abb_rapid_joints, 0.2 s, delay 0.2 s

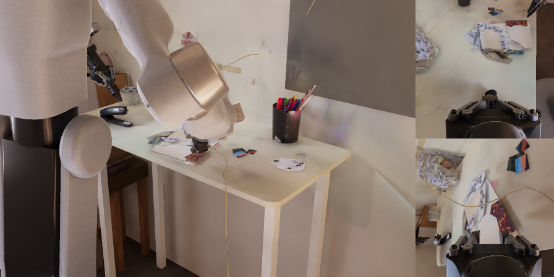R joints -126 46 43 122 101 -23 0, 279 -231 56, 65 51 -57, -30 -52 -80, 35. L joints 24 -38 28 -89 -19 20 64, 448 100 85, -3 -64 -77, -100 4 0, 0. Camera -837 -779 596, 84 38 -39, 41 -91 0
T_ROB_R: MoveAbsJ [-125.9,45.9,42.6,121.6,100.6,-22.5,-0.1], vmax, fine, tool0;
T_ROB_R: g_MoveTo 34.9;
T_ROB_L: MoveAbsJ [23.9,-37.7,27.9,-89.4,-19.1,19.5,64.2], vmax, fine, tool0;
T_ROB_L: g_MoveTo 0.0;

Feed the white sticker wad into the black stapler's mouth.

T_ROB_R: MoveAbsJ [-127.7,34.6,51.1,120.9,103.1,-25.8,6.2], vmax, fine, tool0;
T_ROB_R: g_MoveTo 35.5;
